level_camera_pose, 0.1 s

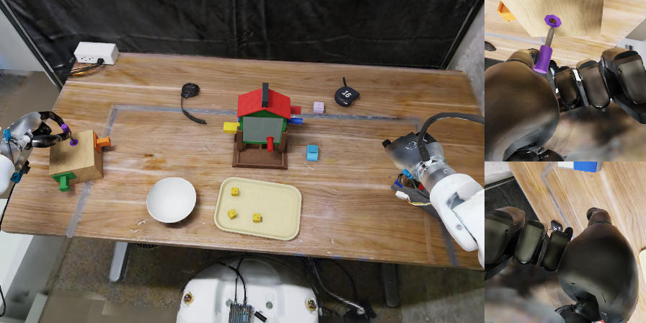R 360 661 386, 23 93 27, 11 26 -96, 35, tips 3 -135 244, 3 -179 244, 13 -139 144, 30 -147 140, 45 -146 122. L -496 762 562, 45 78 44, -67 -3 74, 14, tips -36 147 235, -38 171 236, -17 145 149, 0 151 138, 18 158 128. Camera 900, 0 86 52, 100 0 0
R590665346523593527511526404035t500500500i500500500m500500500r500500500l500500500 L376690391545578544433497574014t500500500i500500500m500500500r500500500l500500500

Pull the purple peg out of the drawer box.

R590665346523593527511526404036 L380688394536586537440491579000
